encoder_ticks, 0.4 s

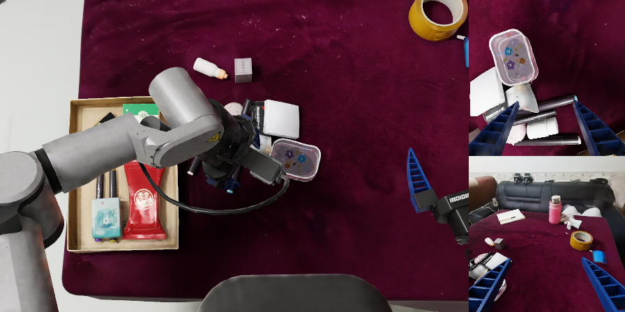R joints 28 -8 -31 -131 98 -50 33, 343 -322 246, 94 24 -26, 25 -97 -1, 102. L joints -68 35 -72 -81 -98 -63 -26, 364 -6 79, -8 -32 -94, -86 50 -9, 76. Camera 127 18 1151, 23 -1 -97, -2 -100 0
2366,1958,1691,552,3159,1483,2427,102,1275,2445,1233,1128,930,1328,1757,76

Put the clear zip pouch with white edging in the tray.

2366,1958,1691,552,3159,1483,2427,102,1186,2242,1153,1323,912,1396,1551,76
